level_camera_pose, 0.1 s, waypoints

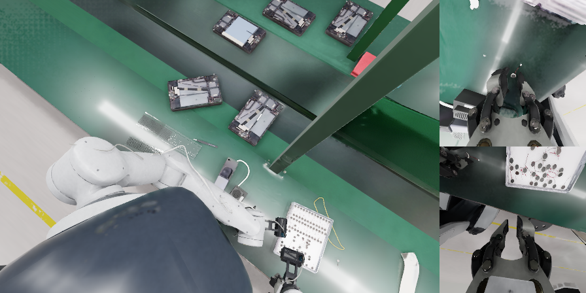R 210 907 -207, 5 98 17, 95 0 -32, 17. L 141 1015 -47, 17 98 -3, -14 -1 -99, 16. Camera 1029, 0 96 28, 100 0 0
R553727198505598517595500468017 L535754238517598497486499401016

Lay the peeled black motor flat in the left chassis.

L535754238517598497485499401017
